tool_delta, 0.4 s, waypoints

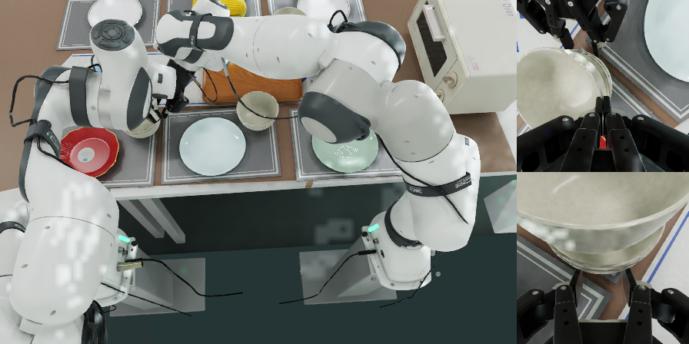R -285 891 601, -54 74 -40, -60 0 80, 46. L -286 788 521, -14 97 19, 67 24 -70, 4. Camera 931, 0 91 41, 100 0 0

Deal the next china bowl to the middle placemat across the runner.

R500500500500500500501 L497489486503496501496
